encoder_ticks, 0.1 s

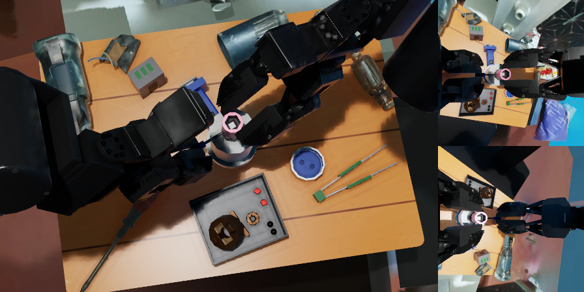R joints -64 -32 76 -84 -20 5 74, 390 18 190, -40 57 -72, 81 58 1, 28. L joints -30 43 -34 -131 79 85 25, 351 73 176, 30 -41 -86, -82 -58 -1, 9. Camera 192 28 1016, 19 1 -98, 7 -100 0
1325,1679,2910,1094,1822,2105,2895,28,1712,2532,1662,556,2950,3015,2334,9

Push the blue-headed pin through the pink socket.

1325,1679,2910,1094,1822,2105,2895,15,1682,2535,1626,573,2972,2993,2355,0
